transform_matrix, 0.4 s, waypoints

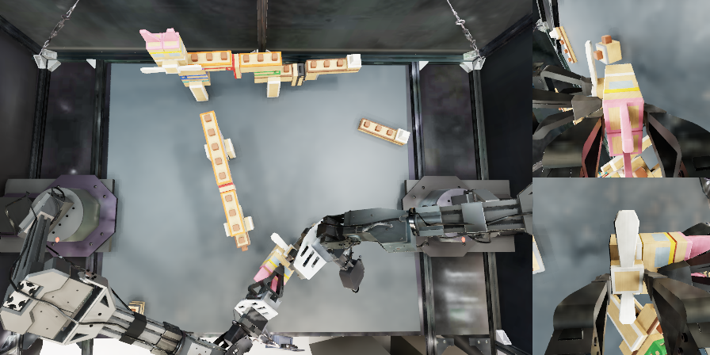R -91 -75 87, -32 39 -86, -65 57 50, 30. L -129 -38 82, 64 -57 -51, -32 41 -85, 31. Camera 0 0 850, 11 -2 -99, 0 -100 2
right matrix: -0.691 -0.649 -0.318 -0.091 -0.719 0.574 0.392 -0.075 -0.072 0.499 -0.864 0.087; gripper: 0.030
left matrix: -0.700 -0.321 0.638 -0.129 -0.710 0.408 -0.574 -0.038 -0.076 -0.855 -0.513 0.082; gripper: 0.031

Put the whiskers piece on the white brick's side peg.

right matrix: -0.693 -0.650 -0.311 -0.090 -0.718 0.581 0.383 -0.079 -0.068 0.489 -0.870 0.088; gripper: 0.000
left matrix: -0.701 -0.318 0.639 -0.126 -0.711 0.387 -0.587 -0.043 -0.061 -0.865 -0.497 0.086; gripper: 0.000
